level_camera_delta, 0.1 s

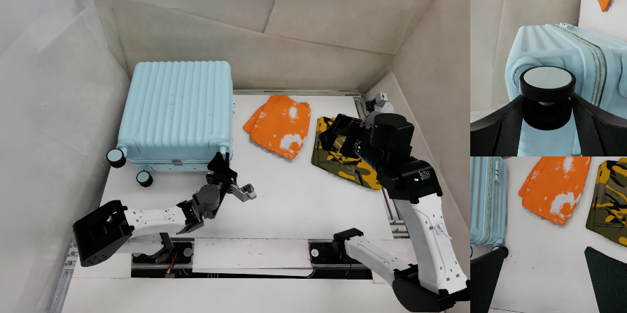R 288 602 418, -15 46 87, 95 31 1, 95. L -53 764 436, 36 8 93, 3 99 -10, 54. Camera 955, 0 86 51, 100 0 0

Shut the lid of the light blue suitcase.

R500500500500500500500 L504488504509497494496
